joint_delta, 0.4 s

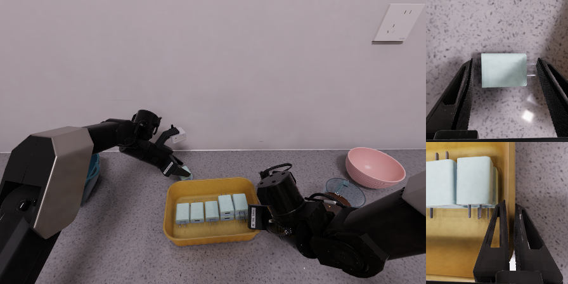R joints 40 117 -50 -24 -21 31, 372 -88 61, 66 15 -73, 5 -99 -16, 7. L joints -13 151 -134 40 -32 39, 533 122 42, 24 -62 -75, -86 -49 13, 62. Camera 120 31 489, 77 -1 -64, -1 -100 0

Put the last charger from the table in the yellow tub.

R500500500500500500494 L501502529472502499500
